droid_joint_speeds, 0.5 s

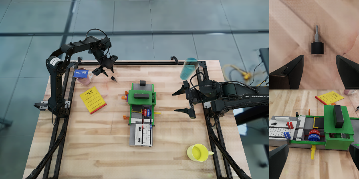R joints -2 39 32 -26 -3 -2, 5 -197 194, -1 85 -53, 100 2 0, 81. L joints 55 124 91 -65 29 100, 265 181 52, -36 -35 -86, -73 68 3, 43. Camera -262 10 937, 42 0 -91, 0 -100 -1

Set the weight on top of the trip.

[0.00, 0.00, 0.00, 0.00, 0.00, 0.00, 0.00, -0.04, 0.03, -0.07, 0.12, 0.00, -0.04, 0.48]
